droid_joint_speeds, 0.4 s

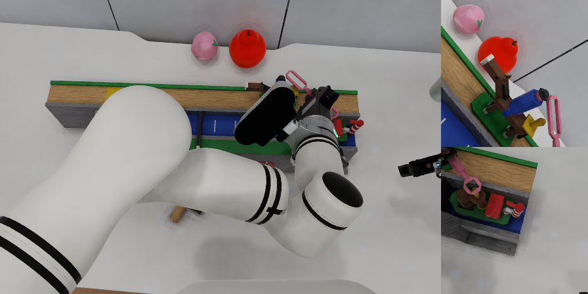R joints 65 43 -165 -105 91 44 35, 342 -275 171, 20 7 -98, 33 -94 0, 39. L joints -96 -119 160 63 153 70 11, 460 -103 177, 77 -13 -62, 46 -56 69, 10. Camera 112 40 771, 38 2 -93, 6 -100 0

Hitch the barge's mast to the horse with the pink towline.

[0.00, 0.00, 0.00, 0.00, 0.00, 0.00, 0.00, 0.36, 0.01, -0.01, 0.01, -0.01, 0.02, 0.00, -0.01, 1.00]
